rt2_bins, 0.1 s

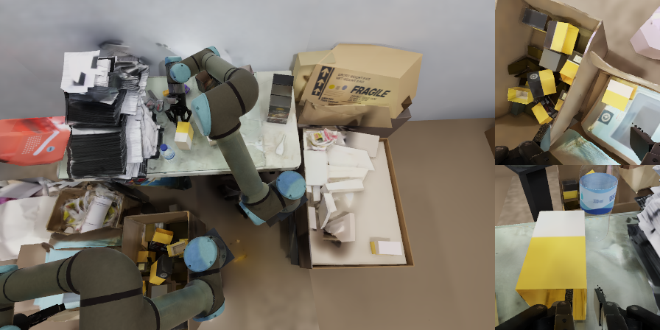R 570 -12 59, -55 44 -71, 66 75 -5, 26. L 152 738 166, 1 -22 -98, 18 96 -21, 87. Camera -110 84 1186, 27 -20 -94, -60 -80 0

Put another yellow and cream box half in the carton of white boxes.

0 128 128 128 128 128 128 182 128 128 128 128 128 128 0
